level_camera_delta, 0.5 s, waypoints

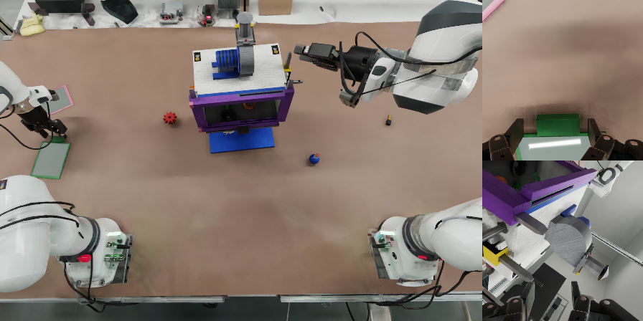R 153 500 482, -84 24 48, -45 -80 -39, 44. L -764 917 444, -2 97 -23, 100 0 -8, 74. Camera 935, -1 94 35, 100 1 0

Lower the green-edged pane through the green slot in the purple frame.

R500500500500500500501 L501502500500499500496
